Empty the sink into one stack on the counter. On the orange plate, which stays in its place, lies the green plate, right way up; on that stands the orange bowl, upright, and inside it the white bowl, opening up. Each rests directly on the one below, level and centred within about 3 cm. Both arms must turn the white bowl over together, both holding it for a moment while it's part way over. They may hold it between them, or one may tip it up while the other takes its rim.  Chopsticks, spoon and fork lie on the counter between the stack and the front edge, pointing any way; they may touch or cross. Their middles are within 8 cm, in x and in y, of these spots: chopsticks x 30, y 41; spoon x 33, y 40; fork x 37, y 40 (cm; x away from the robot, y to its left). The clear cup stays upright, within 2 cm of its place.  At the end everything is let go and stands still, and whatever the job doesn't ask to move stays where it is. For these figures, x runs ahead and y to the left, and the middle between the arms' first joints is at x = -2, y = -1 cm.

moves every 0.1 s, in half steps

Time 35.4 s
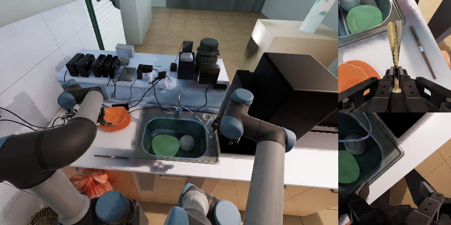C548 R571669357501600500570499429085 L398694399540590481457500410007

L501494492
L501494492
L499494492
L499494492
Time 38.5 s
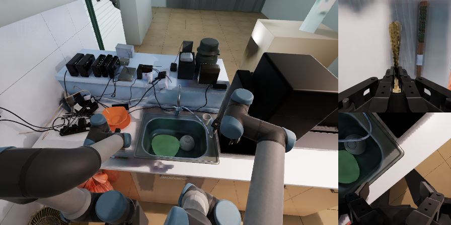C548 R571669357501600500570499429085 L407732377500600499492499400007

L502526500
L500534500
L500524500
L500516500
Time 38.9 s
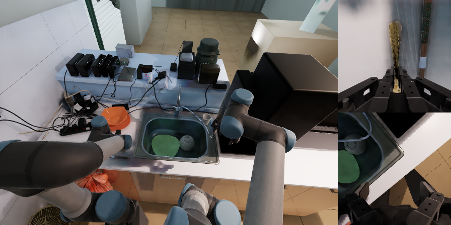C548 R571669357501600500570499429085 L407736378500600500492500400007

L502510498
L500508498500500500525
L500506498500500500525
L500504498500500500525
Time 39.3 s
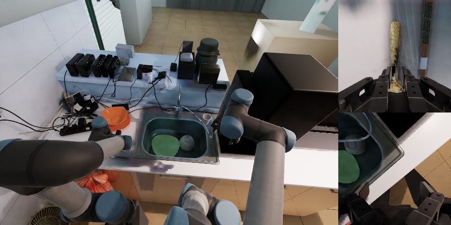C548 R571669357501600500570499429085 L407737378500600500492500400025

L500502498500500500514
hold
hold
hold
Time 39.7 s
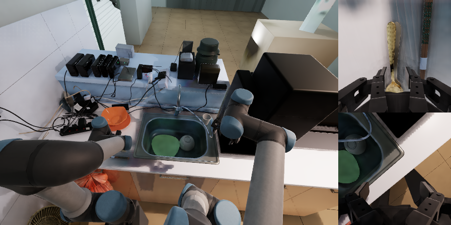C548 R571669357501600500570499429085 L407737378500600500492500400032

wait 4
L500480500
L500460500
L492460501
L486474503
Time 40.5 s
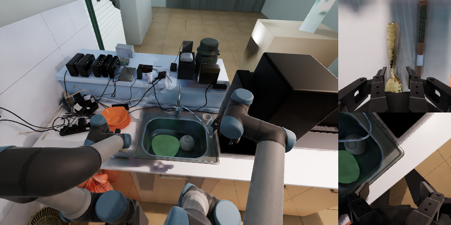C548 R571669357501600500570499429085 L406732377500600500492500400032

L480488503
L482488503
L484488503
L486488505
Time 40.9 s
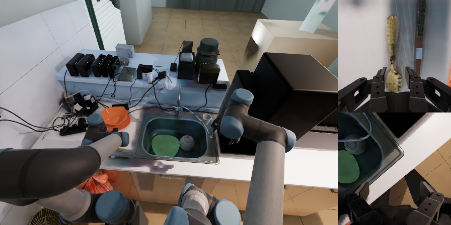C548 R571669357501600500570499429085 L403731377500600500492500400032

L488488505
L488490503
L488490503
L490492503
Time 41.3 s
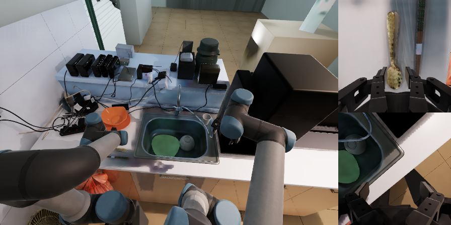C548 R571669357501600500570499429085 L401730378500600500492500400032

L490490503
L492492501
L492492501
L494494504
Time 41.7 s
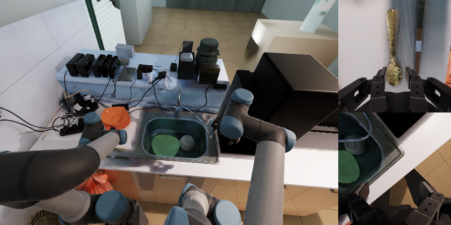C548 R571669357501600500570499429085 L400729378500600500492500400032

L494494504
L494494504
L494494502
L494494502
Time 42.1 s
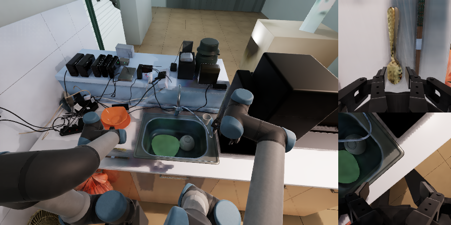C548 R571669357501600500570499429085 L399728378500600500492500400032

L496494502
L496494504
L496494504
L494492504
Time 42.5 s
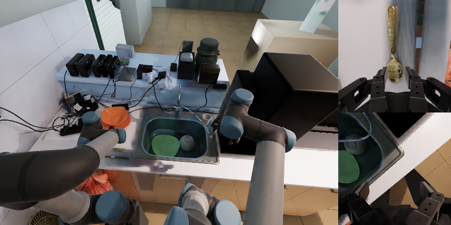C548 R571669357501600500570499429085 L398728378500600500492500400032

L494494502
L494494502
L496494502
L498496502
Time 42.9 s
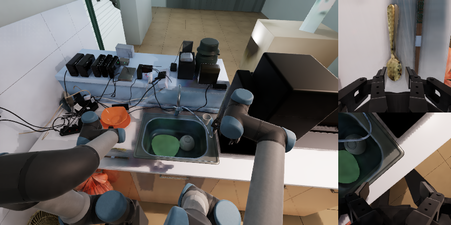C548 R571669357501600500570499429085 L397727378500600500492500400032

L498496502
L498496502
L498496502
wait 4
L498510504500498500522
L494522506500496500522
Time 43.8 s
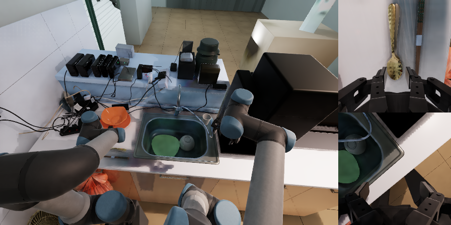C548 R571669357501600500570499429085 L397728379500600500493500400039

L490532505500494500521
L490534503498494500508
L492532503
L496534502
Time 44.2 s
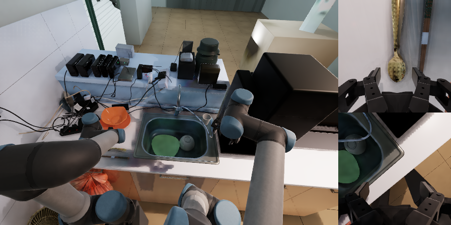C548 R571669357501600500570499429085 L395732380500600500496500400054

L498536500
L500538498
L500534498
L500526498
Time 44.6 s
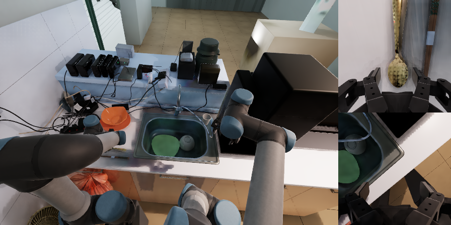C548 R571669357501600500570499429085 L395738380500600500496500400054

L500520496
L500512496500498500488
L500508496500498500488
L500506496500498500488
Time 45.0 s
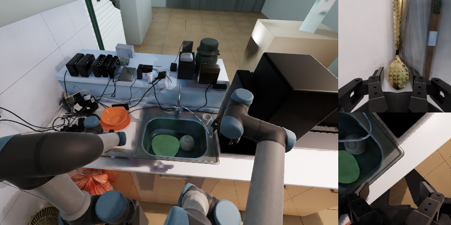C548 R571669357501600500570499429085 L395740380500600500497500400042

L500504496
L500504496
hold
hold
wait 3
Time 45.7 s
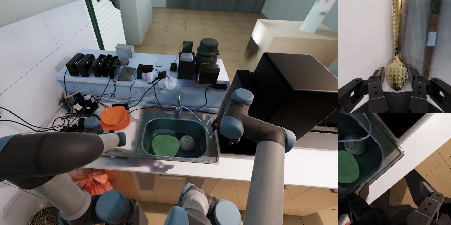C548 R571669357501600500570499429085 L395740380500600500497500400041

L500500500500500500460
L500500500500500500460
L500500500500500500460
L500500500500500500465
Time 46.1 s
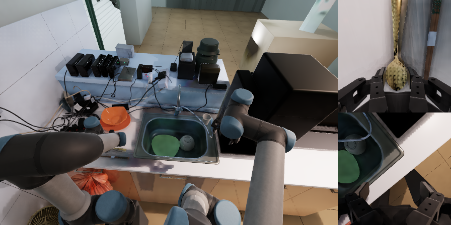C548 R571669357501600500570499429085 L395740380500600500497500400035

L500500500500500500465
L500500500500500500465
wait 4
L500488500
L500476500
L499478512
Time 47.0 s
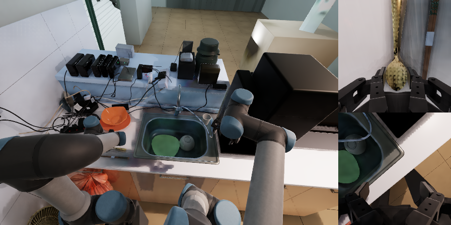C548 R571669357501600500570499429085 L395738379500600500497500400035

L500490526
L502498536
L502498536
L502498536
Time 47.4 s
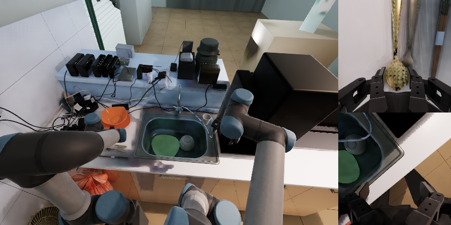C548 R571669357501600500570499429085 L395738385500600500497500400035

L502498536
L502506524
L501514512
L502514502500500500514
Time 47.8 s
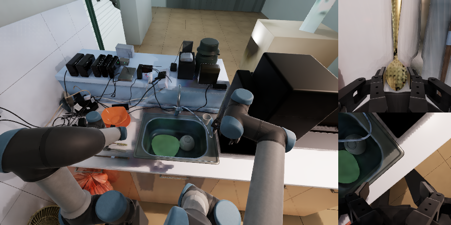C548 R571669357501600500570499429085 L395739388500600500497500400035

L502506502500500500512
L502500502500502500512
L500498502500502500507
L500498502
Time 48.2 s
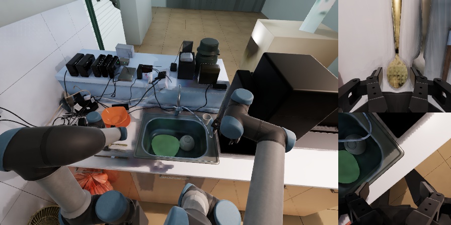C548 R571669357501600500570499429085 L395740388500600500496500400047

hold
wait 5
L502478500
L502458500
L512416505
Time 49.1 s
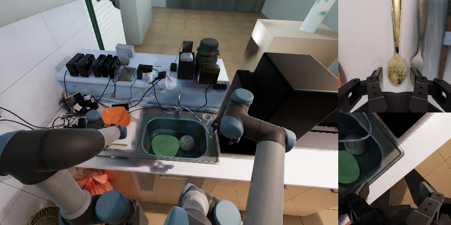C548 R571669357501600500570499429085 L396735388500600500496500400047

L521392511
L531370516
L533370514
L521416509
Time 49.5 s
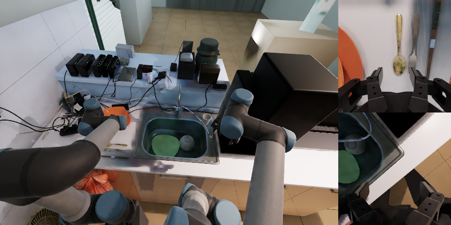C548 R571669357501600500570499429085 L400716390500600499496500400047

L510464505
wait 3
L500500502
L497502512502506494500
L494506524507514488500
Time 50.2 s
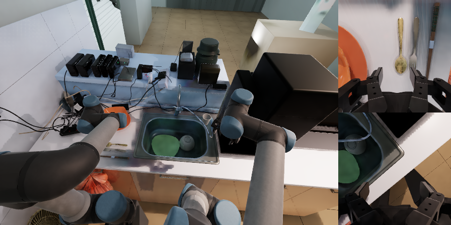C548 R571669357501600500570499429085 L401711392502600501494501400047

L489510539511522483500
L485512549515526481500
L476512559519532479500
L468510564525536478500
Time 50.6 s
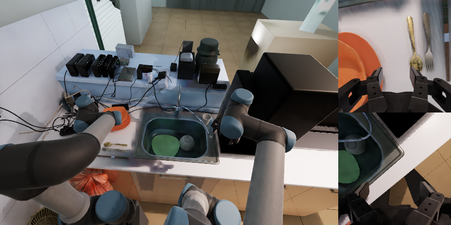C548 R571669357501600500570499429085 L399713400513599508481510402047

L462510568531540478500
L454508567535540480500
L448508563539540486500
L444504557539538490500
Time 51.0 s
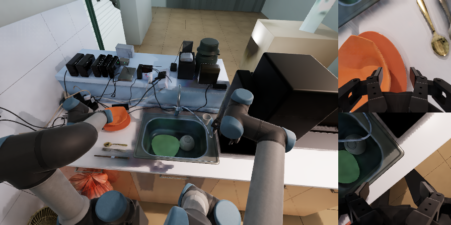C548 R571669357501600500570499429085 L390714413530592525458537417047

L445504549539534492500
L447502541536530494500
L452504533532524498500
L460502524524518500500
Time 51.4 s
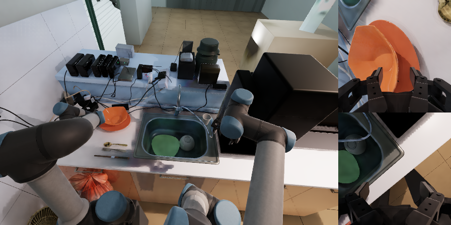C548 R571669357501600500570499429085 L381714420539584539446554436047

L473502514514512501500
L488502505506506500500
L496502502
hold
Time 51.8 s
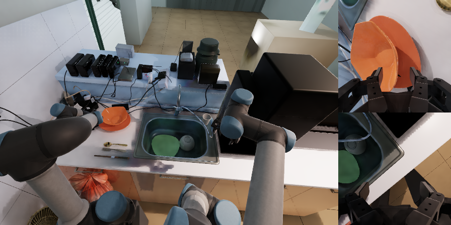C548 R571669357501600500570499429085 L379714421540582541443557441047

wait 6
L506510504
L511520509500498500500
L515530511
L515530509500496500500
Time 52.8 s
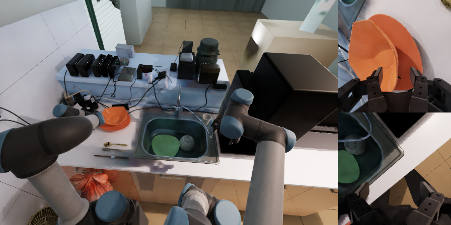C548 R571669357501600500570499429085 L380718423539582541444557440047

L515530509
L515530509500496500500
L515532509
L512524507
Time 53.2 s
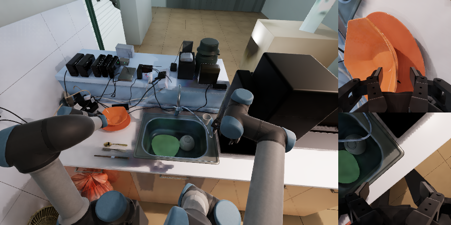C548 R571669357501600500570499429085 L383722425539582542445557439047

L510518505
L508514503498498500500
L506510502500498500460
L504506500500498500460
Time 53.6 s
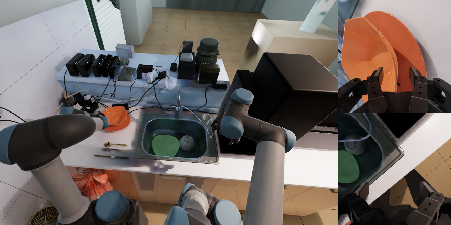C548 R571669357501600500570499429085 L384724425538582542445557439046

L502502498500500500460
L502502498498500500470
L502502498498500500486
L502502500500500500494
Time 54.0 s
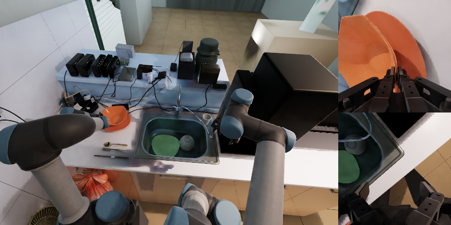C548 R571669357501600500570499429085 L384725425538582542445557439005

L502500500500500500495
L500500500500500500495
hold
hold
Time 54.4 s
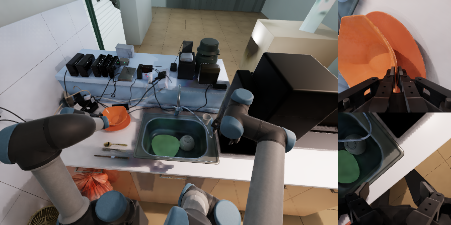C548 R571669357501600500570499429085 L384725425539582542446557439005

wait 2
L500482500
L500468500
L500446500
L500436502
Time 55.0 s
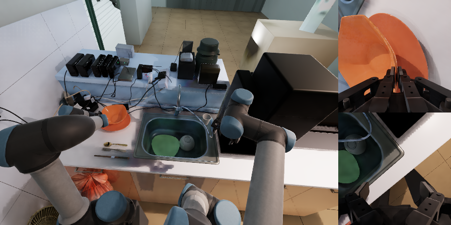C548 R571669357501600500570499429085 L384721425539582542446557438005

L492420494
L483414485
L477410477
L477410477
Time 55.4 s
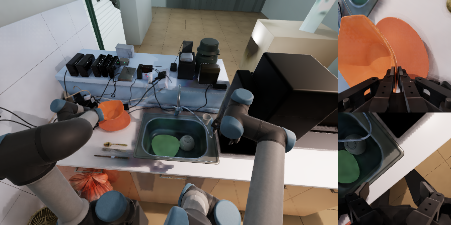C548 R571669357501600500570499429085 L381705422539582542446557438005

L480410475
L477410477
L485442485
L492472494
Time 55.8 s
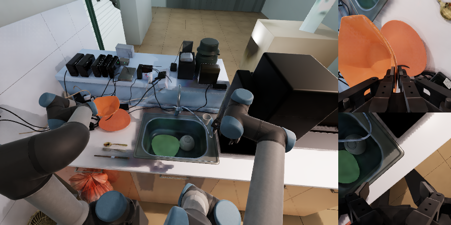C548 R571669357501600500570499429085 L378692419538582542446557438005

L500496498
L500496498
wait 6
R496506508
R482526531504494504500
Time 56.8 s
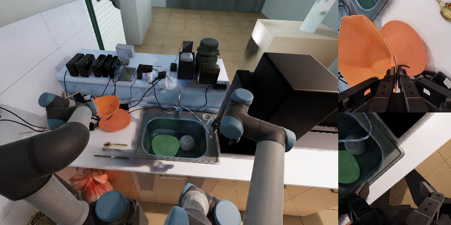C548 R571669358501600500570499429085 L378692419538582542445557439005

R458554559509490509500
R431582584513484513500
R404604594515480515500
R378620592515476519500
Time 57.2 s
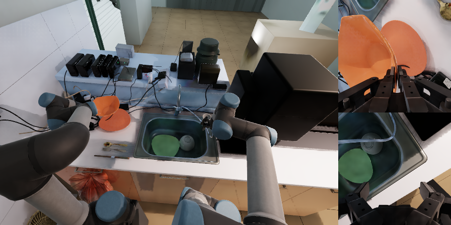C548 R558684373493599509577511437085 L378692419538582542446557439005

R355628579515474521500
R338628558513472523500
R334622534511472523500
R343610510509474523500
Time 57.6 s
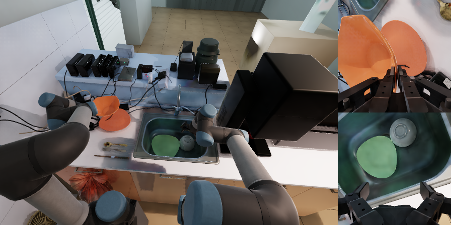C548 R530706383477596514584527452085 L378692419538582542446557439005

R362592491507480520500
R393570483505484516500
R433542484503490510500
R469520490502494504500
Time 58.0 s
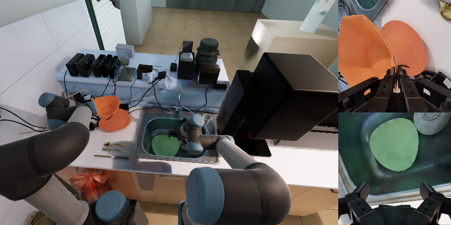C548 R512717381467593515585536461085 L378692419538582542446557439005

R490508495
R498504498
R498504498
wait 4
R504510506
R508540527
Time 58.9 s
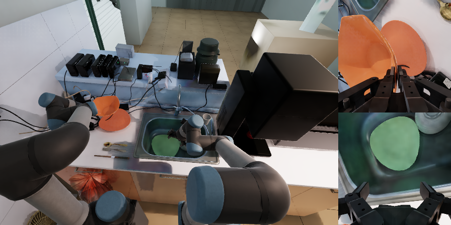C548 R511718381467593515585536462085 L378692419538582542446557439005

R519582551
R528622570
R535652572
R538670565
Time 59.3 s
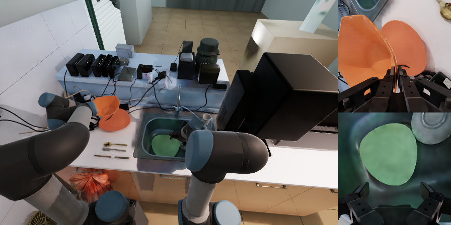C548 R516741392467593515585536462085 L378692419538582542446557439005

R539674549
R536662532
R529632518
R517586509
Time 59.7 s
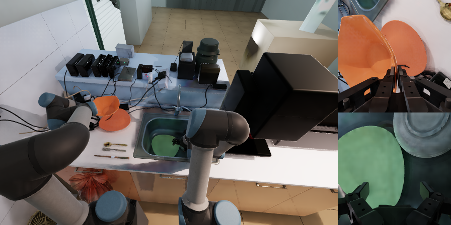C548 R522768397467593515585536462085 L378692419538582542446557439005

R510538505
R504508504
R504498506
R502498506
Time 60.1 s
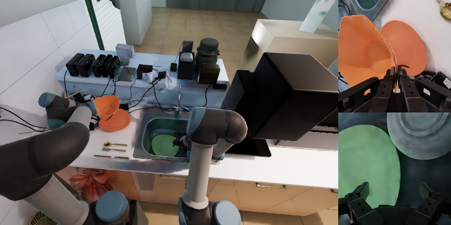C548 R522772397467593515585536462085 L378692419538582542446557439005

R502498504
hold
hold
hold
R496510502500500500461
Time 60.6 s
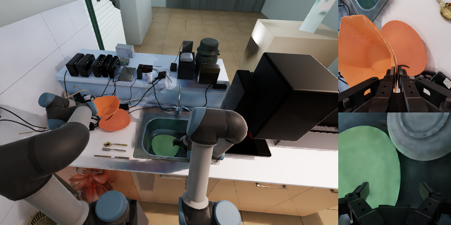C548 R522771397467593515585536461084 L378692419538582542446557439005

R492522503500500500461
R488532503500500500462
R492520501500500500477
R490520501500500500491
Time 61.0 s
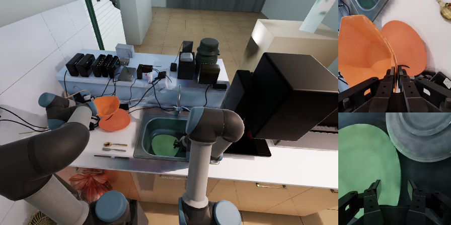C548 R521775398467593515585536461046 L378692419538582542446557439005

R490524501
R488526501
R492520501
R492516501
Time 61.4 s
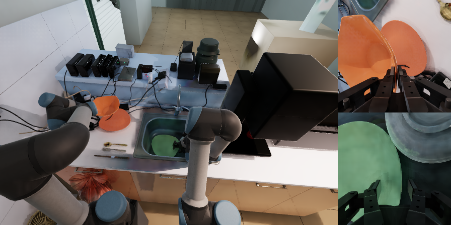C548 R520779398467593515585536461046 L378692419538582542446557439005

R492516499
R492514499
R494510500
R496508500
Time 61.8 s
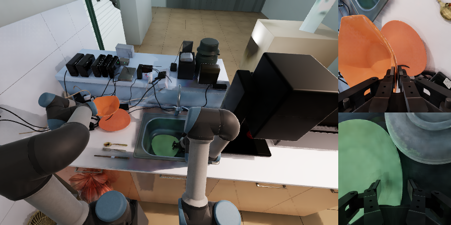C548 R519781399467593515585536461046 L378692419538582542446557439005

R498504498498500500485
R498502498498500500485
R498502500500500500486
hold
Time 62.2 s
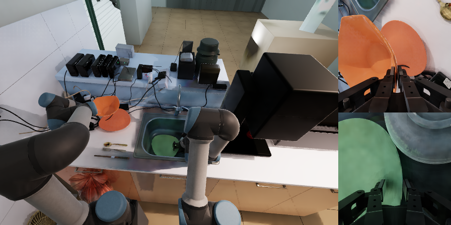C548 R519781399467593515585536461031 L378692419538582542446557439005

hold
hold
hold
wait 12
R500500498500500500493
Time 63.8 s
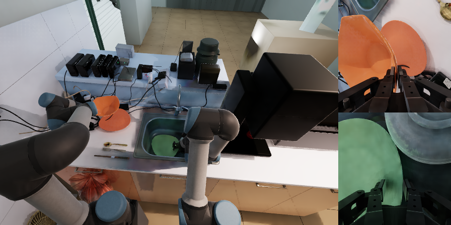C548 R519781399467593515585536461031 L378692419538582542446557439005

R500500498500500500493
R500500500500500500493
hold
hold
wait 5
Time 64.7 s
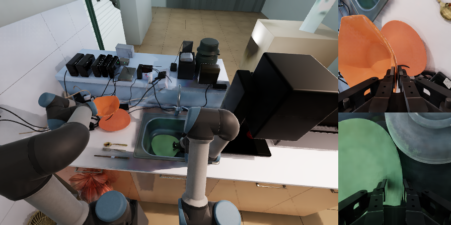C548 R519781398467593515585536461025 L378692419538582542446557439005

R500500500498500500475
R500500500498500500475
R500500500500500500475
hold
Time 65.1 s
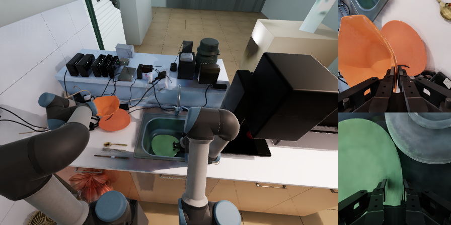C548 R518781399467593515585537461025 L378692419538582542446557439005

hold
hold
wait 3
R500490498
R500478498
